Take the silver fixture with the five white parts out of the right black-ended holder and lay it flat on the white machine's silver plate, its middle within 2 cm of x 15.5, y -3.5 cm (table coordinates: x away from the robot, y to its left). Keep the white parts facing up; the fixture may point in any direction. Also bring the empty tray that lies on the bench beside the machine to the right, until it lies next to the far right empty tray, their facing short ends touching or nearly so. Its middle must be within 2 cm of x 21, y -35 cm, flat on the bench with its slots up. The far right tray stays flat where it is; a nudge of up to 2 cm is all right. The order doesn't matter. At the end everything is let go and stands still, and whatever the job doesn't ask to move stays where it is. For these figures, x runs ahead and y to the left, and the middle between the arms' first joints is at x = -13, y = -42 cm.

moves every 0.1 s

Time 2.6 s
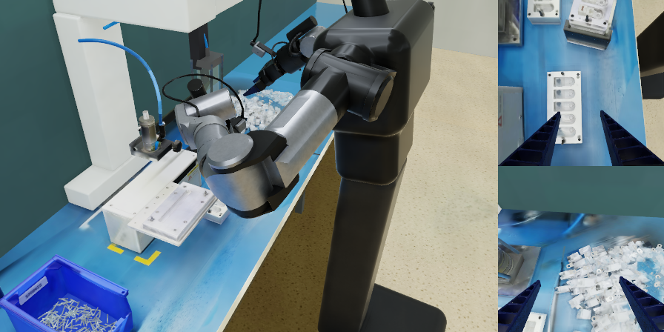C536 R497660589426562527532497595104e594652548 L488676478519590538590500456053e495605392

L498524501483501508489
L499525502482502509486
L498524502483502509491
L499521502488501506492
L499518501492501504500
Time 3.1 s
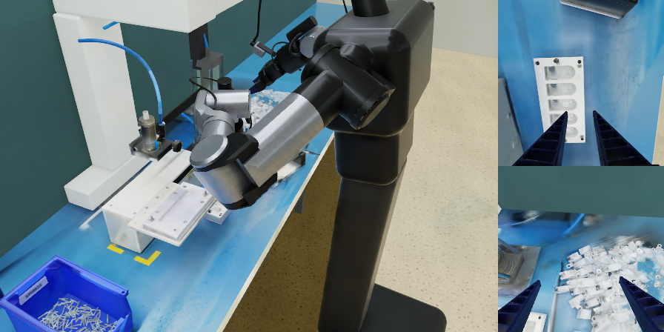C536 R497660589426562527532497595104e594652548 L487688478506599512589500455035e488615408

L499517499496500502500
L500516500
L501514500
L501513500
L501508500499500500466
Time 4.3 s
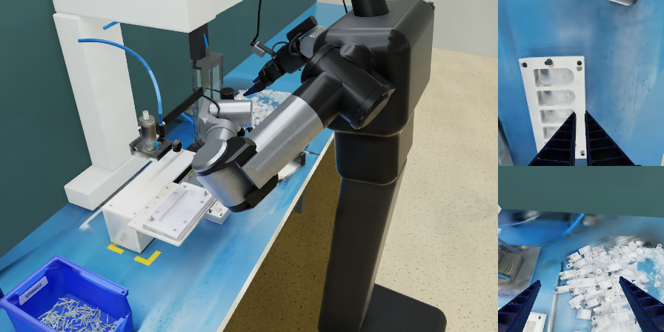C536 R497660589426562527532497595104e594652548 L487694478506599509589499455013e488619410

L498490501
L498495502
L500498501
L499498501
L499498501
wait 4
L499500508
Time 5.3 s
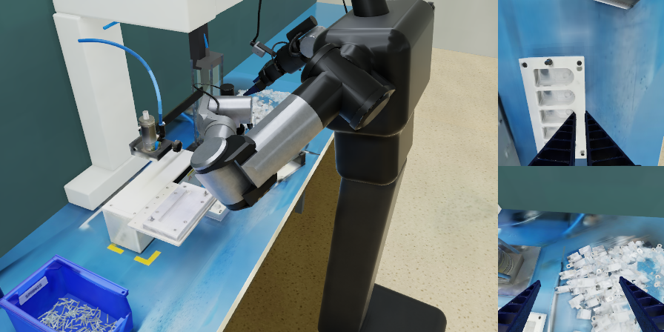C536 R497660589426562527532497595104e594652548 L487692479505599509589500455013e488619412

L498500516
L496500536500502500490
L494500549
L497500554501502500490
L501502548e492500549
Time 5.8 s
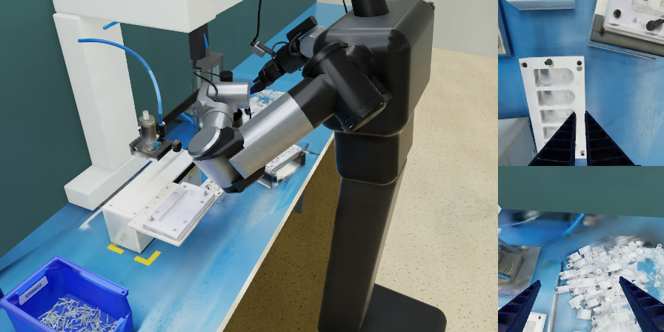C536 R497660589426562527532497595104e594652548 L485692499506599510588500453013e484623430

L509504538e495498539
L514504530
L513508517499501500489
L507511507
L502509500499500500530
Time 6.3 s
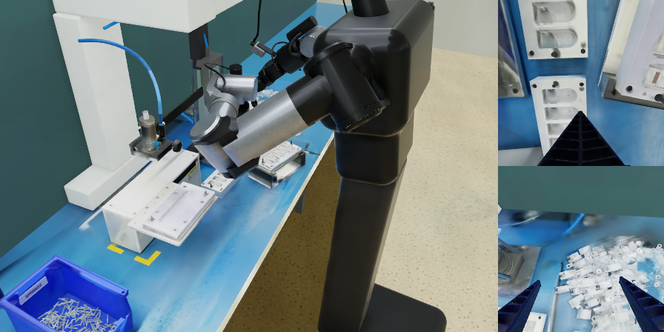C536 R497660589426562527532497595104e594652548 L489693512505599512588502452004e484623442

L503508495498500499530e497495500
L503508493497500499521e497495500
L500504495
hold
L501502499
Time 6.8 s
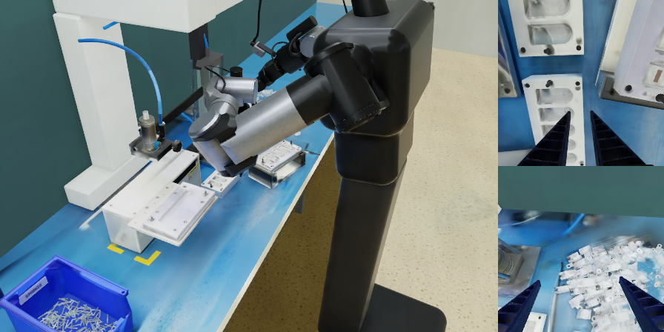C536 R497660589426562527532497595104e594652548 L490694510505599509588500452028e483622442

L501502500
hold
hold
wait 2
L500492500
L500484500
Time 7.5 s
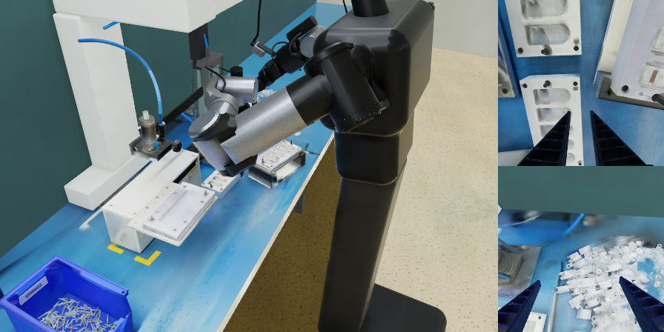C536 R497660589426562527532497595104e594652548 L490693510506599509588499452028e482621442

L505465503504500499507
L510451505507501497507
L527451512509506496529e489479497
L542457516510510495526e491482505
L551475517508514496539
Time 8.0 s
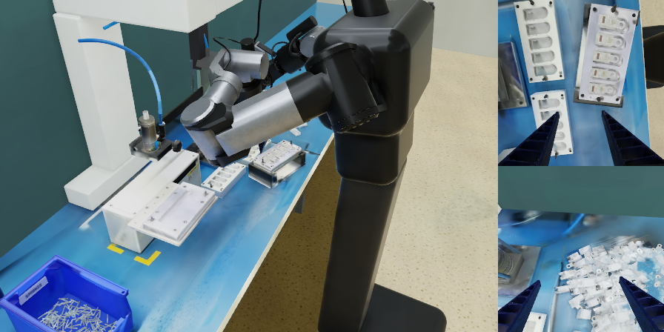C536 R497660589426562527532497595104e594652548 L504673515515597520583499444064e479615442

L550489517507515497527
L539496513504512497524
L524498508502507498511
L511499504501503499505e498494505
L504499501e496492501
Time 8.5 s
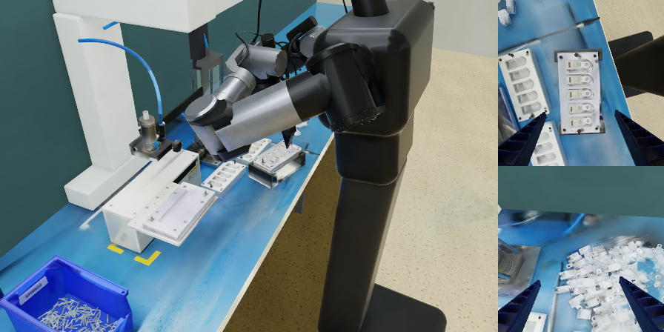C536 R497660589426562527532497595104e594652548 L519671520522595523574499433093e480616448

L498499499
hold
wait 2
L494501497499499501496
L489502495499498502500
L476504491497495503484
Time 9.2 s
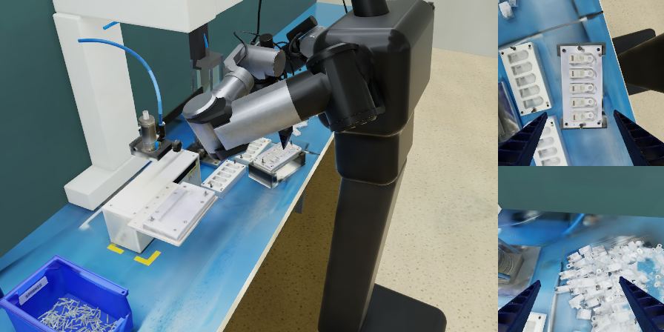C536 R497660589426562527532497595104e594652548 L515671519519596522575500434087e479614447

L466505487496492503485
L456511483494489504474
L451515481493488505481e495489484
L455518483494489504483e496491487
L462518486495491504492
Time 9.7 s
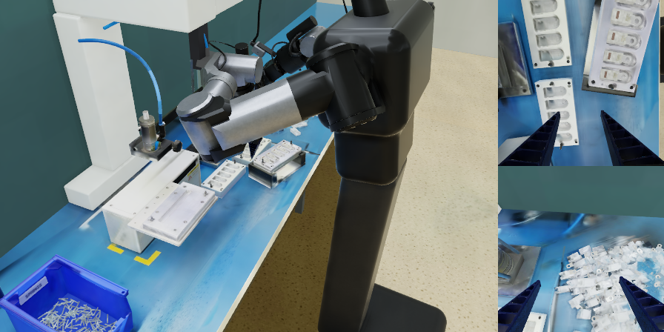C536 R497660589426562527532497595104e594652548 L494678511509598515586500449054e477610440

L475515490496494502494
L485511493497497501500
L492505496
L497502498
hold
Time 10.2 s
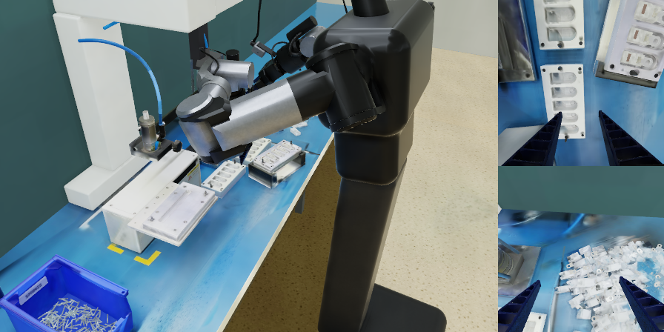C536 R497660589426562527532497595104e594652548 L488681508507599512588500452051e477610438

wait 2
L498507497499499500491
L497514494499500501491
L497520492498500501486
L497522492498500501491
L498520496498500500495
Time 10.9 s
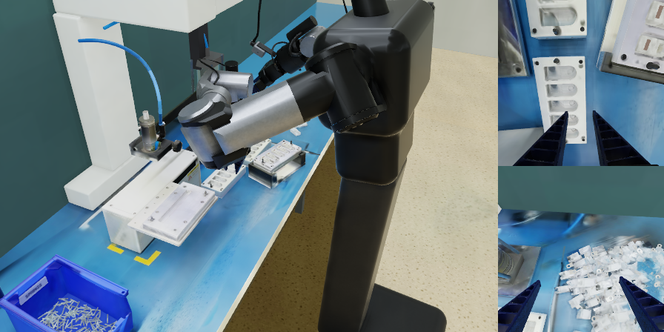C536 R497660589426562527532497595104e594652548 L486689505505599510588500453035e478613437

L501518498
L500515500
L501514499
L501508500500500500465
L501503500500500500465
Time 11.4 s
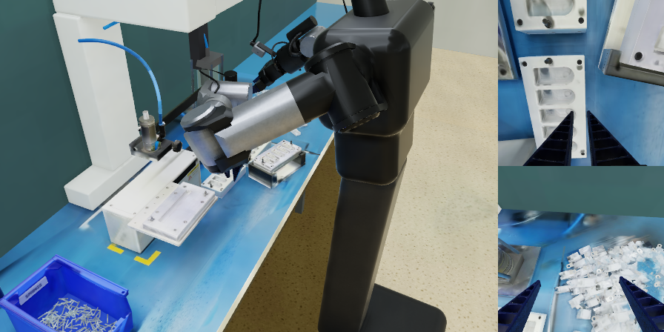C536 R497660589426562527532497595104e594652548 L486695505505599509588500453017e479616438

L501500501500500500479
L501500501500500500487
L501500501500500500487
L500500501500500500487
L503498504
L505496506
L507497509
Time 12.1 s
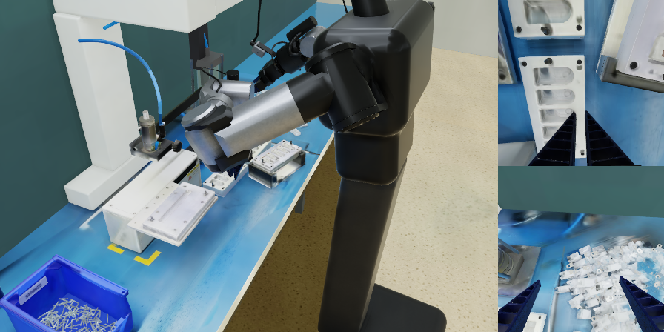C536 R497660589426562527532497595104e594652548 L488695506505599509588499453013e479616439

L507497512
L505500510
L502502507
L500501503500501500517
L500500501501501500517
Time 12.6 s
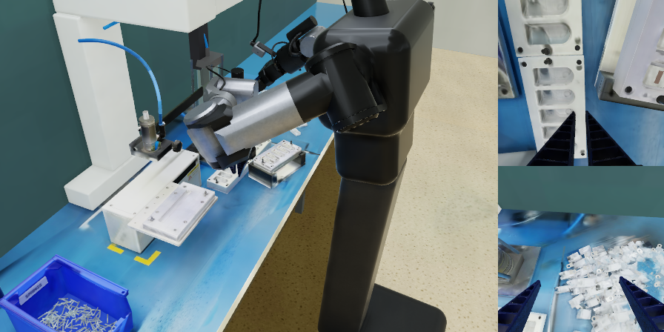C536 R497660589426562527532497595104e594652548 L490695510506599510588500452021e480617443

L500500500500500500514
hold
hold
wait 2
L499491499
L499483500
